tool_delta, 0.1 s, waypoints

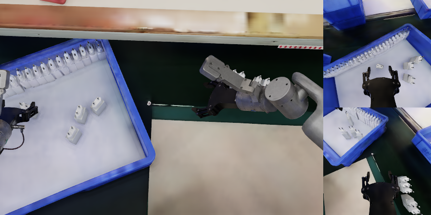R 110 984 354, -61 74 28, 42 1 91, 70. L -372 972 328, -4 74 67, 99 9 -5, 70. Camera 1102, 0 95 32, 100 0 0

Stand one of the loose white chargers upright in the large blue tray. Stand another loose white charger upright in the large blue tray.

R466536477495499503501 L500500500500500500501
